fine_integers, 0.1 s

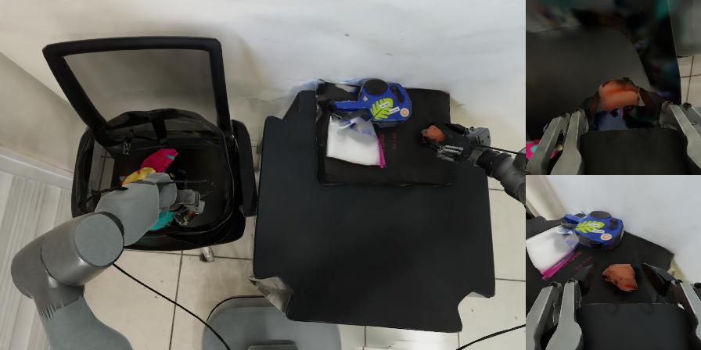R 658 -438 62, 69 46 -57, 56 -83 0, 80. L 450 303 -200, -4 -7 -100, -99 11 4, 67. Camera 345 87 894, 21 -3 -98, 1 -100 3
65797,-43844,6226,-24522,-7456,-12917,8028,44969,30309,-20042,20448,-22761,389,6688

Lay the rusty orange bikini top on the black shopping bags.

65785,-44080,6723,-24638,-7638,-12743,7994,44834,30215,-20063,20421,-22724,299,5997
